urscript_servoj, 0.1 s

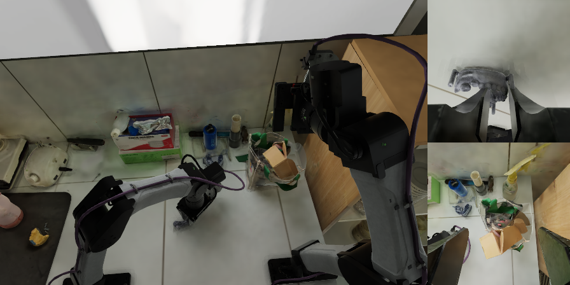R joints 20 76 118 -76 18 12, 276 -260 426, 84 -2 -54, -3 -100 -1, 87. L joints -56 119 83 -56 0 -10, 184 28 19, -2 3 -100, -71 -70 -1, 23. Camera -93 -47 893, 55 -3 -83, -8 -100 -2
servoj([0.3416, 1.3235, 2.0562, -1.3265, 0.3087, 0.2119]) # right
rq_move(0) # right
servoj([-0.9707, 2.0687, 1.4462, -0.9846, -0.0028, -0.1801]) # left
rq_move(187) # left

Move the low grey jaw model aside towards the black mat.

servoj([-0.9086, 1.8768, 1.3452, -1.0473, 0.0008, -0.1178]) # left
rq_move(255) # left
